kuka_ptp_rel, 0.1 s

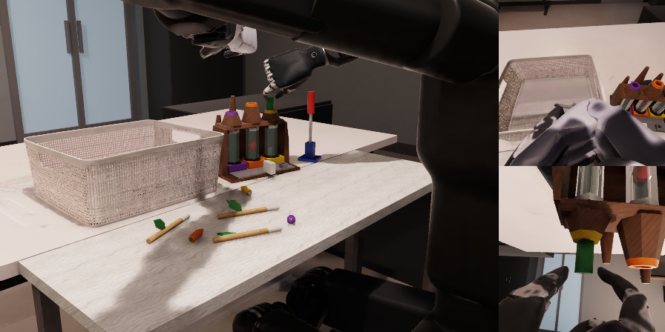R joints -85 -51 91 12 -59 -6 -2, 590 -149 182, 76 -18 -63, 17 98 -7, 28, tips 7 94 170, 8 145 179, -12 101 122, -23 102 122, -37 101 124. L joints -97 69 -96 -25 75 6 10, 469 136 304, 84 -7 -53, -9 -100 0, 41, tips 29 103 164, 31 167 168, 30 111 106, 50 114 101, 65 118 97. Camera -250 746 357, 69 -67 -28, -70 -72 0

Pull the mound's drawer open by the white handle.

R: PTP_REL {A1 1.63, A2 0.39, A3 0.02, A4 -2.98, A5 -0.49, A6 3.64, A7 2.18}
R: GRIP(36.0)
L: GRIP(45.4)
